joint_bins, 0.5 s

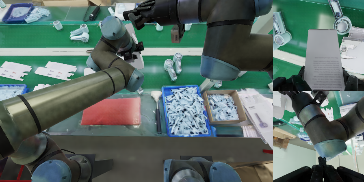R joints 88 -107 111 -139 -35 -39, 457 31 525, 43 81 -40, -88 47 0, 0. L joints 49 -80 109 -149 -81 -48, 593 24 224, 47 -19 -86, -11 96 -27, 68. Camera 72 -5 767, 46 2 -89, 1 -100 -1

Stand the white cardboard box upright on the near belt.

128 128 128 128 128 128 0 113 134 137 99 155 141 80
